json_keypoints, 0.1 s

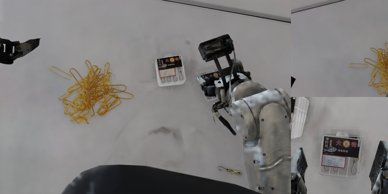R 485 -114 68, 52 30 -80, 51 -86 1, 84. L 458 340 233, 80 -24 -55, -28 -96 0, 120. Camera 175 6 1032, 23 4 -97, 17 -98 0
{"right": {"points": [422.3, -150.7, 163.6, 458.0, -69.5, 67.5, 511.3, -159.0, 68.1]}, "left": {"points": [362.3, 368.1, 299.6, 438.3, 272.6, 233.3, 477.8, 407.1, 232.9]}}

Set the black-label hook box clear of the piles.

{"right": {"points": [420.0, -149.8, 156.6, 459.7, -69.6, 61.1, 508.7, -161.7, 61.0]}}
